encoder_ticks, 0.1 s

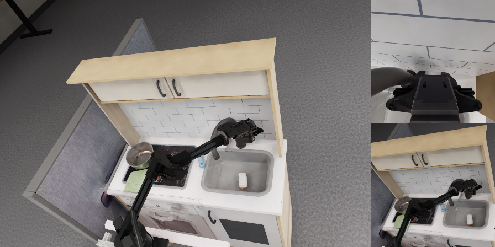R joints -40 51 -37 31 57 -60, 442 -285 138, 54 8 -84, 13 -99 -1, 26. Camera -187 -507 952, 58 42 -70, 28 -91 -31
1592,2631,1623,2401,2696,1365,26

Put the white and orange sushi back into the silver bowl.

1574,2580,1687,2420,2678,1327,30
